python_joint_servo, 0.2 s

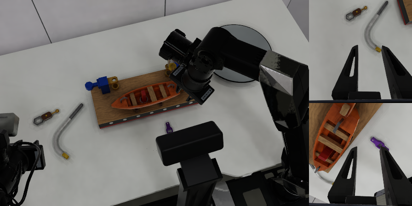R joints 41 117 -112 72 1 97, 276 -93 120, 14 14 -98, -82 -53 -20, 31. L joints -6 63 -57 38 -6 6, 223 302 186, 69 -17 -71, -24 -97 1, 34. Camera -105 101 902, 43 -13 -89, -28 -96 0
right.servo_j([0.713, 2.049, -1.948, 1.253, 0.014, 1.699])
right.gripper.move(0.031)
left.servo_j([-0.103, 1.101, -0.991, 0.670, -0.111, 0.105])
left.gripper.move(0.034)

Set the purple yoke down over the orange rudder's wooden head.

right.servo_j([0.808, 2.042, -1.938, 1.256, -0.089, 1.641])
right.gripper.move(0.032)
